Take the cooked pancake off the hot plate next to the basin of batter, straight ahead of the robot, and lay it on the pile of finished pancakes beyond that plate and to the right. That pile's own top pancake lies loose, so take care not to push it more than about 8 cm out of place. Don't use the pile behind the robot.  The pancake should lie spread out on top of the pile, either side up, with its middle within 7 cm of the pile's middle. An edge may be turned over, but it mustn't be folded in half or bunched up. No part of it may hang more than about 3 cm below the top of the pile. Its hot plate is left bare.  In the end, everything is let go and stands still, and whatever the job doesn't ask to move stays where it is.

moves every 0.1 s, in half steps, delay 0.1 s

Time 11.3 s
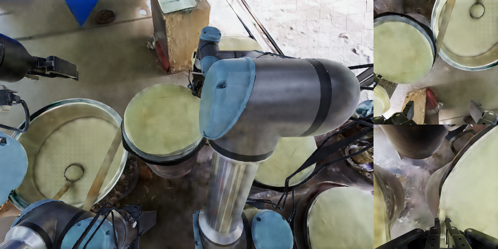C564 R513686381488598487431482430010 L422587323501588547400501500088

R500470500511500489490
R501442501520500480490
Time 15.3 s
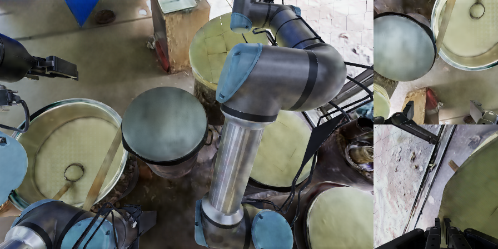C564 R586635455545577545446564445009 L422587323501588547400501500088

R569654564473500527491
R559640554474500525491
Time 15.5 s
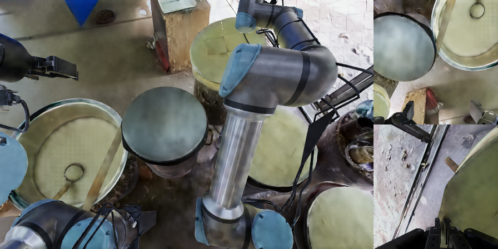C564 R591647461539583540442556441009 L422587323501588547400501500088

R551628546476500524491
R541612538479500521491
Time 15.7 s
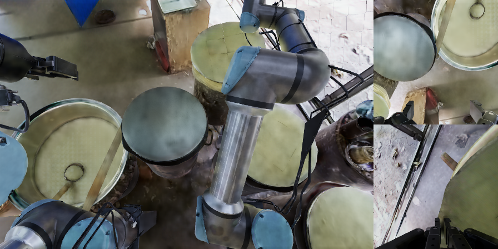C564 R594654463536586536440551438009 L422587323501588547400501500088

R534598531482500518491
R525580523486500514491
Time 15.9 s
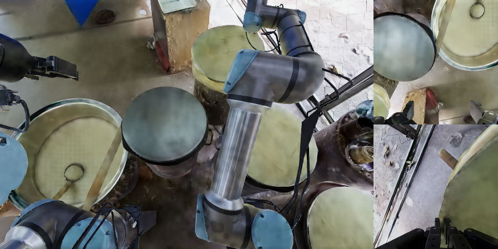C564 R596660466532589532438545436009 L422587323501588547400501500088

R520564517489500511491
R513544510491500508491
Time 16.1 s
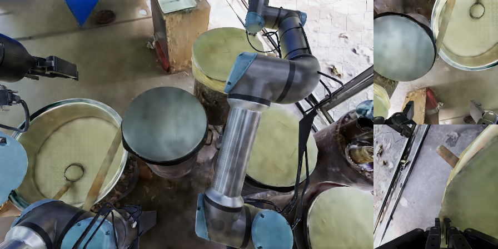C564 R598666468528592529436540435009 L422587323501588547400501500088

R508528506494500506491
R506516503
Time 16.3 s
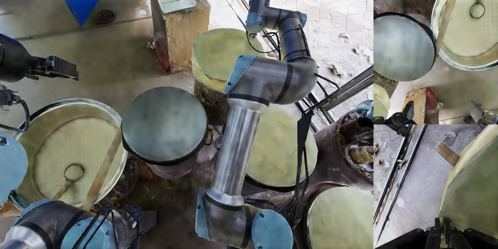C564 R599668468527592528436539434009 L422587323501588547400501500088

R504510501
R503506500
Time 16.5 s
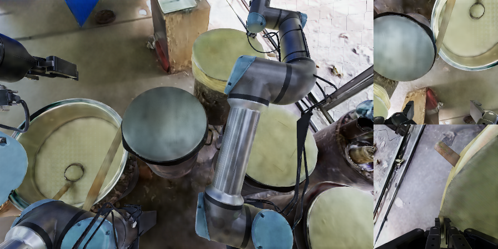C564 R599669468526593527435538434009 L422587323501588547400501500088

R501504499
hold
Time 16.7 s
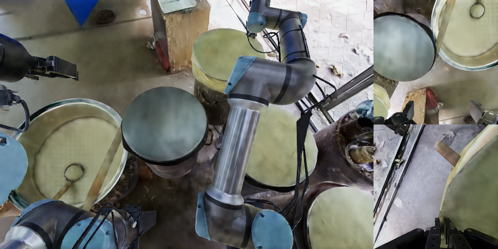C564 R599670469526593527435537434009 L422587323501588547400501500088

hold
hold
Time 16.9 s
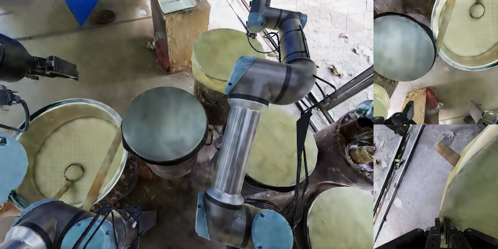C564 R599670468526593526435537434009 L422587323501588547400501500088

hold
hold
hold
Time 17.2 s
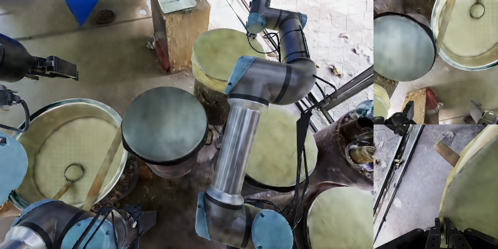C564 R599670468526593526435537433009 L422587323501588547400501500088

R501496501
R500494503
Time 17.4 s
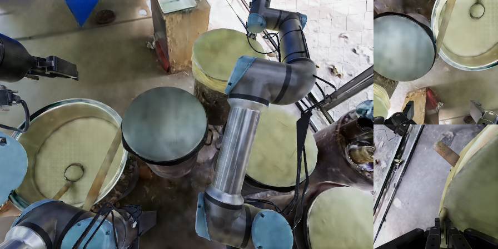C564 R599671468526593526435537433009 L422587323501588547400501500088

R500494503
R500496503
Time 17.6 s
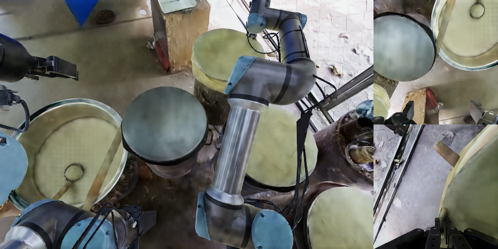C564 R599671468526593526435537433009 L422587323501588547400501500088

hold
hold
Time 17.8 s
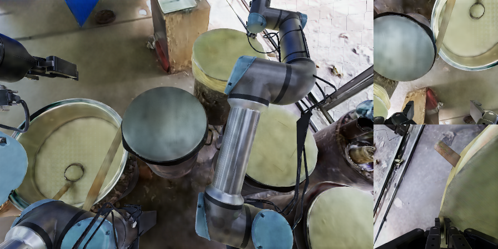C564 R600670469526593527435537434009 L422587323501588547400501500088

hold
hold
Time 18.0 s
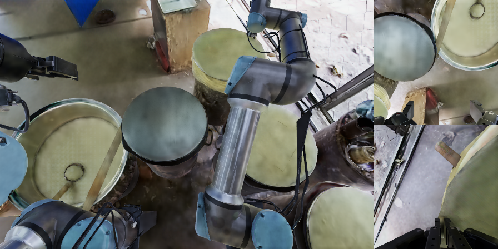C564 R600669469526593527435537434009 L422587323501588547400501500088

R499504499
R500504497500500500514
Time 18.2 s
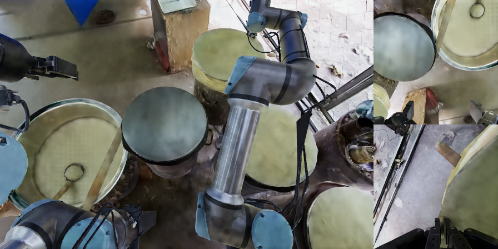C564 R599669469526593527435537434009 L422587323501588547400501500088

R500504497500500500513
R500504497500500500513
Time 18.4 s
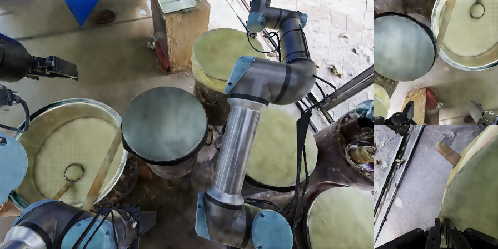C564 R599670469526593527435537434009 L422587323501588547400501500088

R500500500500500500513
R500496500500500500512
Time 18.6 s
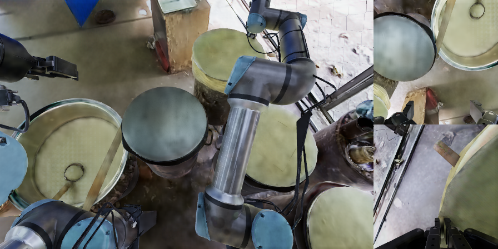C564 R599671468526593526435537434016 L422587323501588547400501500088

R501494501
R501494501
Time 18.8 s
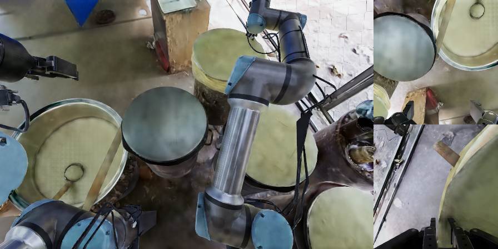C564 R599671468526593526435537434022 L422587323501588547400501500088

R501494501
hold
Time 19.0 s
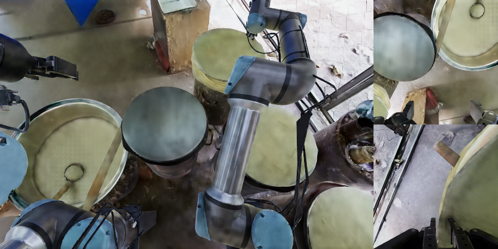C564 R599670468526593526435537434022 L422587323501588547400501500088

hold
hold
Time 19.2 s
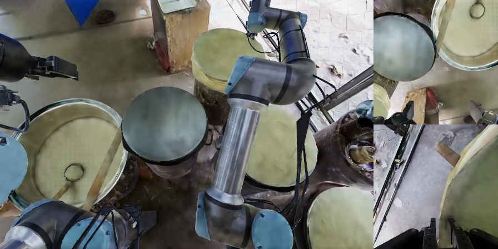C564 R599670468526593527435537434022 L422587323501588547400501500088

hold
R500488497500500500515
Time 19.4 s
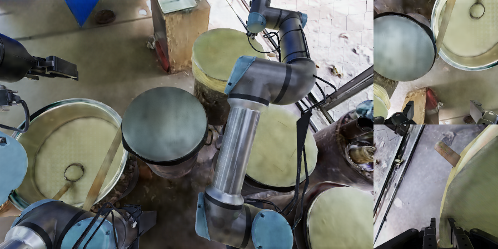C564 R599670469526593527435537434022 L422587323501588547400501500088

R499472493500500500515
R496444484500500500538
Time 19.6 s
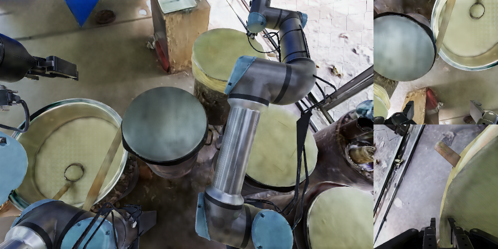C564 R599669468526593527435537434022 L422587323501588547400501500088

R494418475500500500538
R490398456500500500540
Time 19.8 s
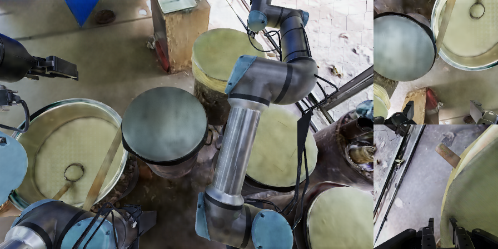C564 R599665468526593527435537434037 L422587323501588547400501500088

R489384441500500500540
R486386426500500500540
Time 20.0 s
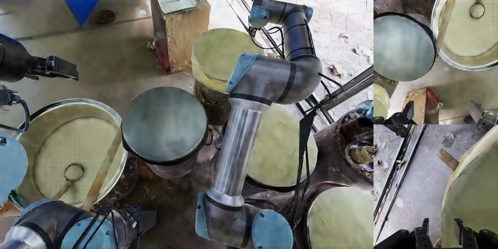C564 R599659465526593527435537434059 L422587323501588547400501500088

R485392416500500500529
R485412419500500500525
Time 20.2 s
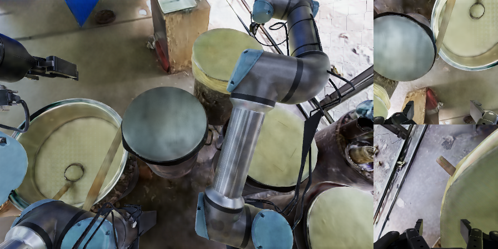C564 R598653462526593527435537434067 L422587323501588547400501500088

R486428426500500500517
R490452448500500500508
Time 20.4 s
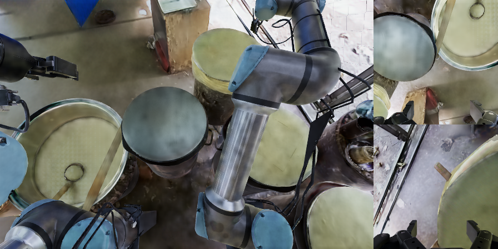C564 R597646455526593527435537434085 L422587323501588547400501500088

R492470466
R496484482
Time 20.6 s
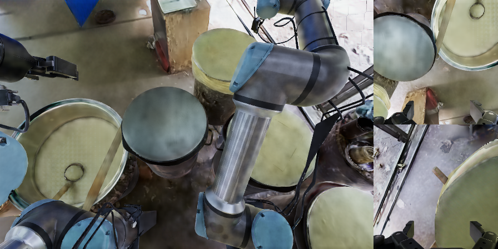C564 R597643452526593527435537434088 L422587323501588547400501500088

R497494491
R499498496
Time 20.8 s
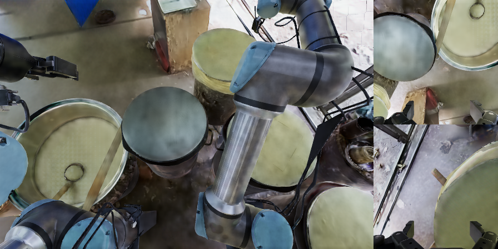C564 R596642452526593526435537434088 L422587323501588547400501500088

hold
hold
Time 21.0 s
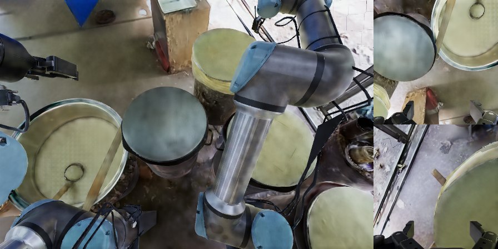C564 R596642451526593526435537434088 L422587323501588547400501500088

hold
hold
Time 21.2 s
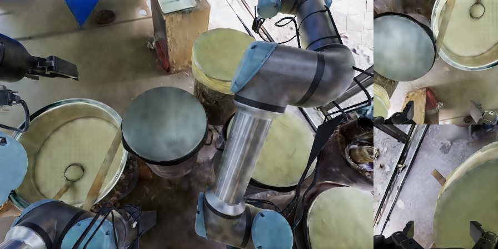C564 R596642451526593527435537434088 L422587323501588547400501500088

hold
hold
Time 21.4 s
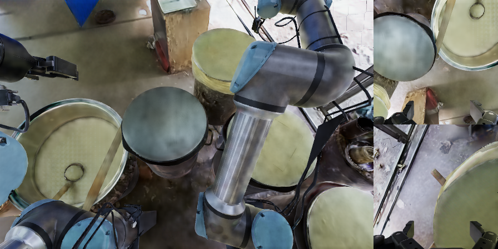C564 R596642451526593527435537434088 L422587323501588547400501500088

hold
hold
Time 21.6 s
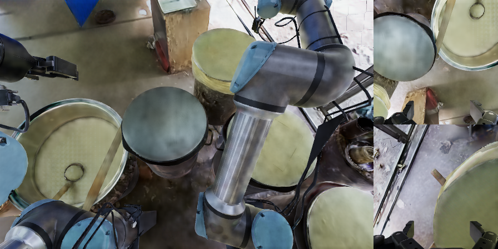C564 R596642451526593527435537434088 L422587323501588547400501500088

hold
hold
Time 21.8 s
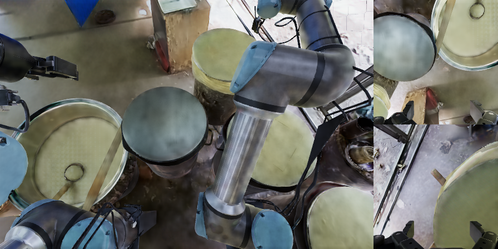C564 R596642451526593527435537434088 L422587323501588547400501500088

hold
hold
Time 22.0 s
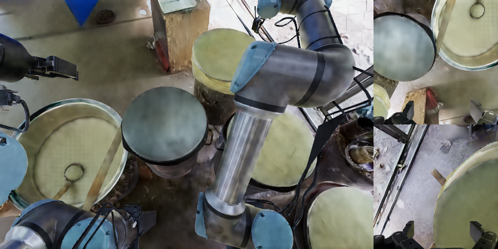C564 R596642451526593527435537434088 L422587323501588547400501500088

hold
hold
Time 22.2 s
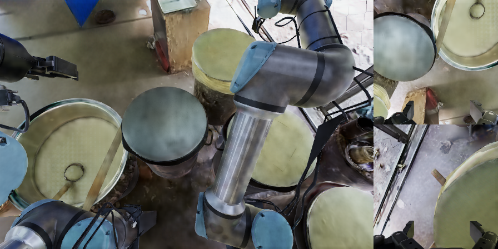C564 R596642451526593527435537434088 L422587323501588547400501500088

hold
hold
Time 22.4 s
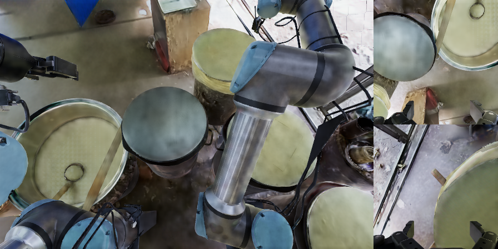C564 R596642451526593527435537434088 L422587323501588547400501500088

done
